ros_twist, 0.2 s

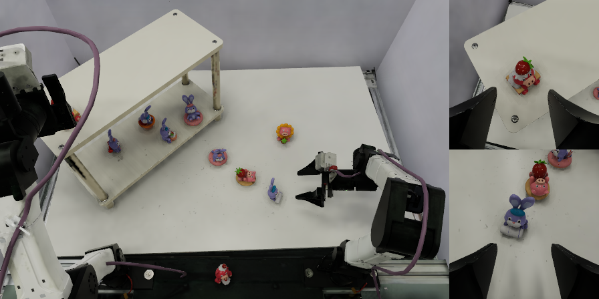R 231 -210 88, 17 93 -33, 98 -15 9, 66. L 239 358 434, 88 20 -43, 22 -97 0, 64. Camera -165 9 952, 51 0 -86, -1 -100 0

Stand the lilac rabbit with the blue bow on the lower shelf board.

right_twist: {linear: {x: 0.000, y: -0.001, z: 0.005}, angular: {x: -0.03, y: 0.00, z: -0.01}}
right_gripper: {position: 0.066}
left_twist: {linear: {x: 0.000, y: 0.000, z: 0.000}, angular: {x: 0.00, y: 0.00, z: 0.00}}
left_gripper: {position: 0.064}
